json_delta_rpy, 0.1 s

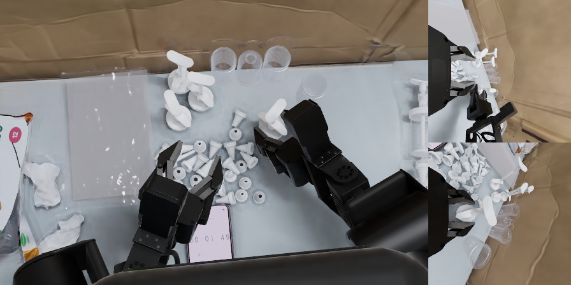R 345 -101 45, 64 38 -67, 50 -87 -1, 45. L 284 29 152, 79 -39 -47, -44 -90 0, 52. Camera 162 13 920, 18 -1 -98, -8 -100 0

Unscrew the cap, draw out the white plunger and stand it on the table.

{"right": {"position": {"x": -0.3, "y": 0.8, "z": -3.0}, "grip": 0.00}, "left": {"grip": 0.50}}
